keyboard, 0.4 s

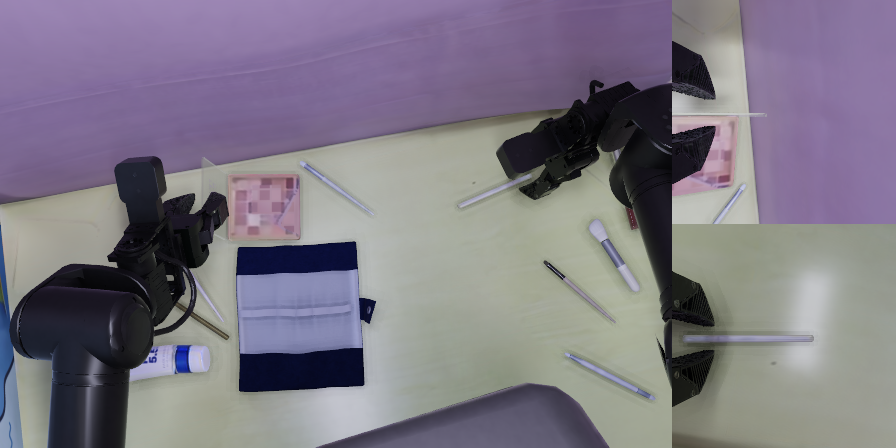R 293 1111 287, -19 98 -9, -40 1 92, 24. L -192 1014 231, 10 81 57, 99 -15 3, 26. Camera 1127, 0 98 19, 100 0 0

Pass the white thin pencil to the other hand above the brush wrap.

R> x24
